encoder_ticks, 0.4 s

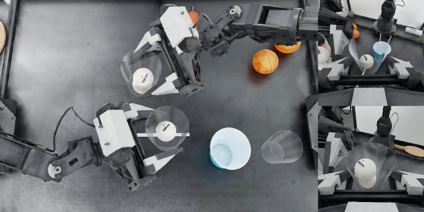R joints -23 6 22 -98 -39 74, 73 43 220, -32 84 -44, 93 37 4, 67. L joints -21 0 30 -92 -38 70, -36 -15 222, 34 -84 -42, -92 -38 2, 67. Camera -156 -1 809, 28 1 -96, -1 -100 -1
1784,2120,2297,933,1607,2890,67,1812,2045,2395,1006,1614,2849,67

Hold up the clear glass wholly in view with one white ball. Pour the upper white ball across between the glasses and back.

1774,2129,2282,928,1592,2916,66,1804,2046,2393,999,1611,2873,64
